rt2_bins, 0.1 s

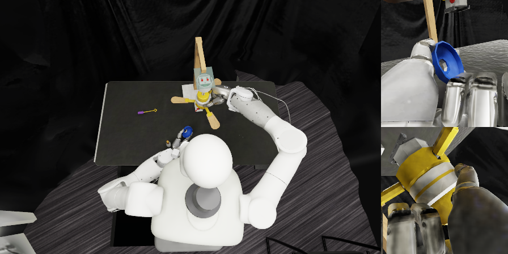R 544 6 261, -20 67 -72, -96 -26 2, 76, tips -52 -59 203, -50 -149 201, -17 -80 100, 3 -81 93, 21 -87 83. L 398 86 101, 82 -38 42, 10 -64 -76, 68, tips -44 66 201, -45 149 201, -13 80 100, 8 81 93, 26 87 83. Camera 1 43 1275, 35 2 -94, 9 -100 1

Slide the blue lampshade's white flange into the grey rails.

0 128 128 128 128 128 128 165 128 128 128 128 128 128 128 128 128 128 128 128 128 128 128 127 126 127 130 128 126 192 128 128 128 128 128 128 128 128 128 128 128 128 128 128 128
